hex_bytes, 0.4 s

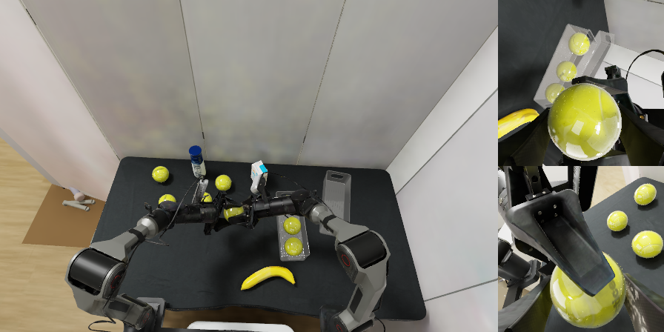R -26 865 388, -92 40 1, 21 46 86, 64. L -30 863 389, 83 50 25, 34 -81 48, 64. Camera 1060, 2 83 55, 100 -2 0

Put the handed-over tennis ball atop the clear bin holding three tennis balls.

80380380680B7FC8058318067FF7FD7FB7FE7F4787
